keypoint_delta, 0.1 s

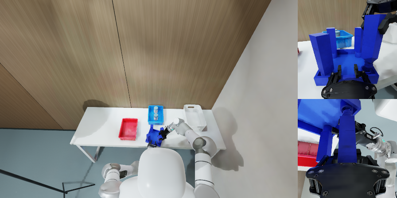R 92 1122 570, -62 77 -19, 29 0 -96, 31. L 34 1232 575, 31 3 95, 95 -1 -31, 34. Camera 1269, -1 72 69, 100 1 0

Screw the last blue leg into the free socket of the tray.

R500500500509500470491500529 L494511494492510503500509499
